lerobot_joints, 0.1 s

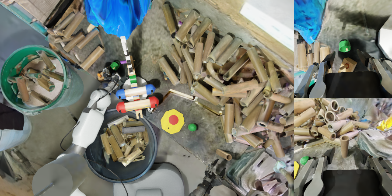R joints -120 77 27 135 29 8 58, 223 -417 144, 57 -69 -45, -79 -60 -9, 67. L joints -1 -65 44 -48 -22 31 17, 793 203 74, 65 -7 -76, -65 -57 -50, 67. Camera 518 -3 1321, 8 0 -100, -2 -100 0
{"right_j1.pos": -120.1, "right_j2.pos": 76.6, "right_j3.pos": 26.6, "right_j4.pos": 134.7, "right_j5.pos": 28.9, "right_j6.pos": 7.9, "right_j7.pos": 58.4, "right_grip.pos": 67, "left_j1.pos": -0.6, "left_j2.pos": -65.1, "left_j3.pos": 43.8, "left_j4.pos": -48.0, "left_j5.pos": -22.4, "left_j6.pos": 31.3, "left_j7.pos": 17.3, "left_grip.pos": 67}

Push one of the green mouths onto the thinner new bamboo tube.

{"right_j1.pos": -119.9, "right_j2.pos": 76.5, "right_j3.pos": 26.8, "right_j4.pos": 134.5, "right_j5.pos": 29.4, "right_j6.pos": 7.8, "right_j7.pos": 58.2, "right_grip.pos": 66, "left_j1.pos": -0.6, "left_j2.pos": -65.5, "left_j3.pos": 43.9, "left_j4.pos": -47.1, "left_j5.pos": -22.3, "left_j6.pos": 30.8, "left_j7.pos": 17.3, "left_grip.pos": 66}
